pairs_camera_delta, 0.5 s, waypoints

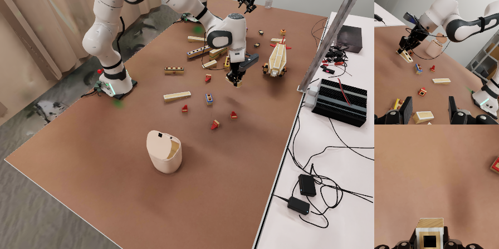R 277 -231 1121, 20 68 70, -77 55 -32, 32. L 352 -732 1286, -47 81 -36, -78 -57 -25, 49. Camera 848, -3 -62 -78

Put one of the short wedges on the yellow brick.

R: position x=-64 y=-122 z=-39 rotation rx=+15.5 ry=-6.2 rz=-33.8 grip=-32 | L: position x=-22 y=+36 z=-27 rotation rx=-18.5 ry=+9.2 rz=-3.8 grip=-1
